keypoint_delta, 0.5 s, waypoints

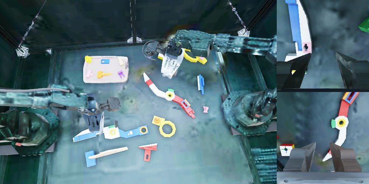R 138 673 366, 2 100 0, -39 0 -92, 31. L -189 745 179, -1 100 1, -28 -1 96, 54. Camera 795, -1 93 37, 100 1 0

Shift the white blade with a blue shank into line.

R501500500501501505497500496 L505512458500500504504500496
